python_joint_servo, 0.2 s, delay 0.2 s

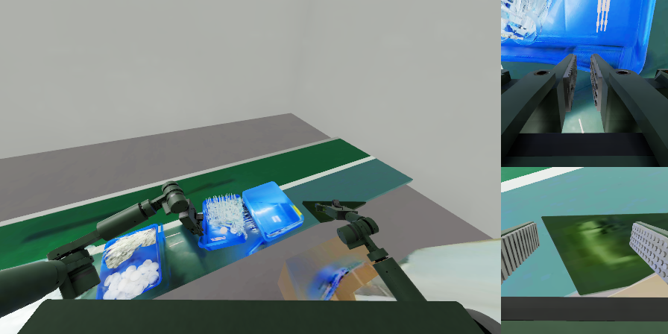R joints 112 -89 73 78 -8 -51 -157, 675 -410 99, 76 1 -66, -2 -100 -4, 85. L joints -123 -77 146 -86 -35 88 23, 533 255 67, 6 -11 -99, -97 -25 -3, 14. Torso joints 246. Base. Camera 108 0 835, 78 0 -63, 0 -100 0
right.servo_j([1.951, -1.556, 1.271, 1.356, -0.143, -0.897, -2.741])
right.gripper.move(0.085)
left.servo_j([-2.141, -1.352, 2.555, -1.500, -0.605, 1.535, 0.399])
left.gripper.move(0.014)
torso.move(0.246)
base.move(0.000, 0.000, 0.000)

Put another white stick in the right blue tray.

left.servo_j([-2.235, -1.036, 2.818, -1.515, -0.821, 1.336, 0.206])
left.gripper.move(0.016)
base.move(0.000, 0.000, 0.001)
